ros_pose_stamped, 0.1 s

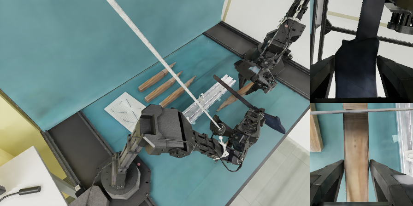R -77 -96 160, 3 22 -98, 99 -13 0, 27. L -181 -26 176, 16 -99 -6, 22 -3 98, 45. Camera -211 496 792, 42 -37 -83, -66 -75 0
right_pose: {position: {x: -0.0772, y: -0.0959, z: 0.1604}, orientation: {x: -0.748, y: -0.654, z: -0.083, w: 0.073}}
right_gripper: {position: 0.0270}
left_pose: {position: {x: -0.1809, y: -0.0261, z: 0.1755}, orientation: {x: 0.717, y: 0.135, z: -0.019, w: 0.684}}
left_gripper: {position: 0.0454}

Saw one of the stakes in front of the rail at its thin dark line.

right_pose: {position: {x: -0.0773, y: -0.0960, z: 0.1601}, orientation: {x: -0.748, y: -0.655, z: -0.083, w: 0.073}}
right_gripper: {position: 0.0000}
left_pose: {position: {x: -0.2228, y: -0.0069, z: 0.1647}, orientation: {x: 0.731, y: 0.100, z: -0.044, w: 0.674}}
left_gripper: {position: 0.0002}
